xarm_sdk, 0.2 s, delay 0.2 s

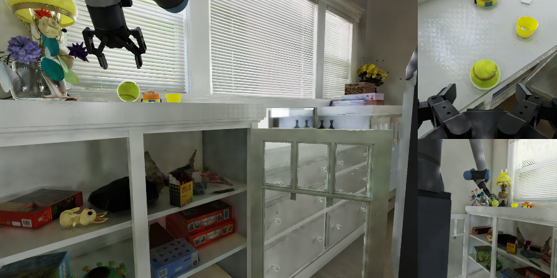R 686 168 485, 40 -50 -77, -78 -62 0, 85. Camera 120 539 349, 59 -80 -11, -81 -59 -2
arm.set_servo_cartesian([685.6, 167.6, 485.1, -180.0, -39.7, -51.5])
arm.set_gripper_position(849)

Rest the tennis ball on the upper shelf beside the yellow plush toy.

arm.set_servo_cartesian([713.5, 137.7, 436.7, -180.1, -39.7, -51.5])
arm.set_gripper_position(850)
